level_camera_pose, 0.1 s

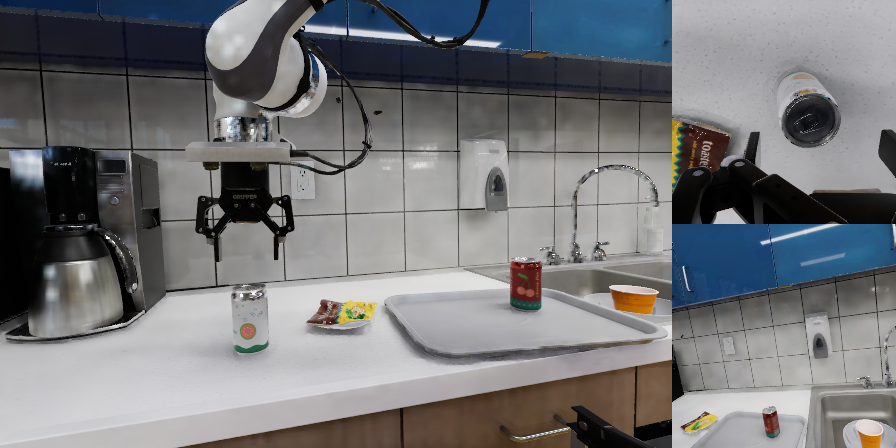R -145 86 521, -2 100 -1, -99 -2 -11, 88. Camera 234, 0 6 100, 100 3 0
R464522380498600499401498489088

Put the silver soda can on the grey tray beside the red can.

R463524382500600499401500490087
